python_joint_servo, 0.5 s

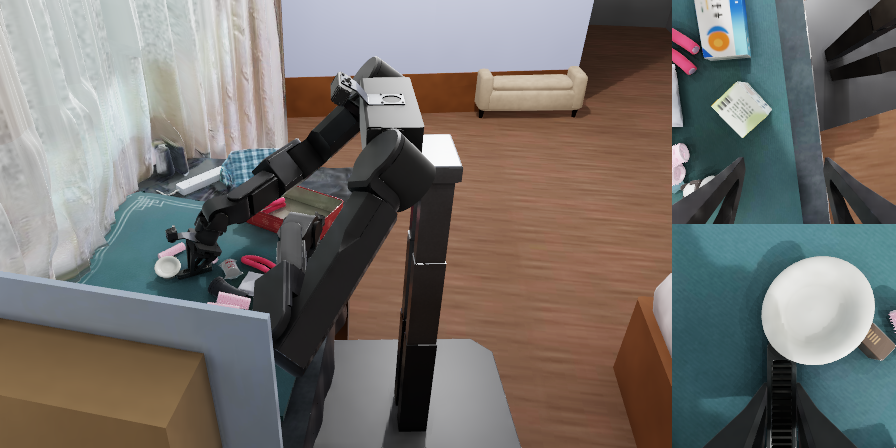R joints -37 21 63 -86 -43 -29 60, 594 -63 18, 42 19 -88, 42 -91 0, 20. L joints 46 -43 -85 133 50 -21 -78, 283 90 117, -8 -25 -96, -95 31 -1, 61. Torso joints 80. Base. Camera 239 1223 1035, -1 -83 -56, -100 1 0
right.servo_j([-0.648, 0.366, 1.102, -1.501, -0.745, -0.500, 1.050])
right.gripper.move(0.020)
left.servo_j([0.802, -0.747, -1.480, 2.322, 0.875, -0.361, -1.357])
left.gripper.move(0.061)
torso.move(0.080)
base.move(0.000, 0.000, 0.000)

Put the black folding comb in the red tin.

right.servo_j([-0.634, 0.355, 1.116, -1.534, -0.720, -0.552, 1.073])
right.gripper.move(0.000)
left.gripper.move(0.062)
